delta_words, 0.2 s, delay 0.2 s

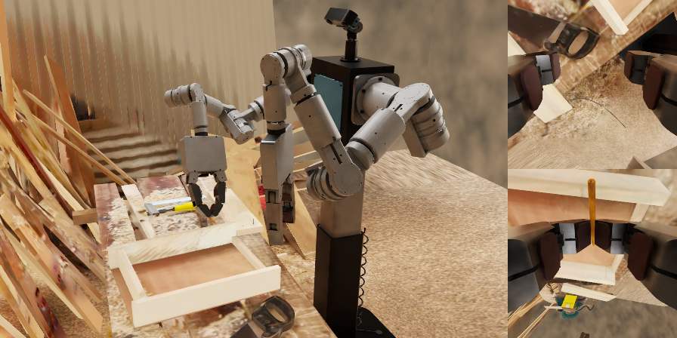R -150 773 1639, 13 88 -46, 89 11 45, 16. L 78 642 1278, 7 100 5, 36 -7 93, 102. Camera 908, 0 34 94, 100 0 0

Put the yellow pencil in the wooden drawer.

R right 61 up 25 near 82 tipnear 3 cw 7 tipright 6
